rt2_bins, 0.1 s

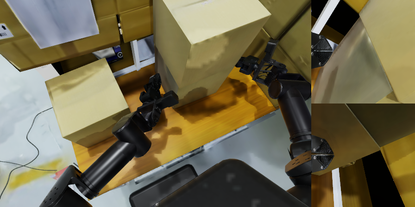R 519 -488 173, 87 41 -26, 30 -88 -37, 0. L 538 -156 176, 78 -54 -31, -58 -44 -69, 0. Camera 162 25 896, 34 -16 -93, -42 -91 0

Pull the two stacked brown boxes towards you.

0 128 128 127 128 128 128 255 128 128 128 128 128 128 255
